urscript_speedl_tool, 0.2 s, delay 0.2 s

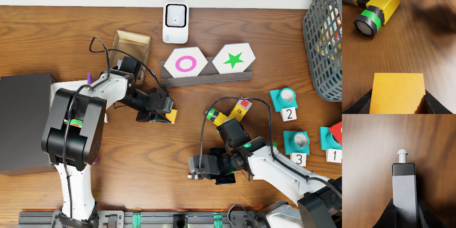R 118 878 115, -49 86 -14, -14 8 99, 18. L 7 850 291, 80 57 -21, -25 -1 -97, 39. Camera 900, 2 94 33, 100 -2 0

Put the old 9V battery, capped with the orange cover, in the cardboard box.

speedl(in_tool([0.014, 0.079, -0.044, -0.18, 0.05, -0.24]), a=5) # right
rq_move(255) # right
speedl(in_tool([0.045, -0.017, -0.029, 0.04, 0.03, -0.16]), a=5) # left
rq_move(255) # left
